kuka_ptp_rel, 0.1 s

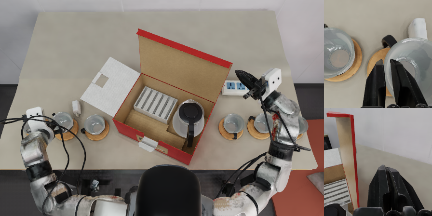R joints -52 -56 -4 22 46 33 50, 407 -191 281, 73 68 -3, 68 -73 -1, 0. L joints -12 68 26 21 -47 64 -16, 292 428 84, 67 17 -72, 30 -95 5, 8. Camera -6 5 876, 43 4 -90, 6 -100 -1

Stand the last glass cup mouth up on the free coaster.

L: PTP_REL {A1 -0.77, A2 -0.36, A3 -0.55, A4 0.63, A5 0.36, A6 -0.21, A7 0.80}
L: GRIP(0.0)
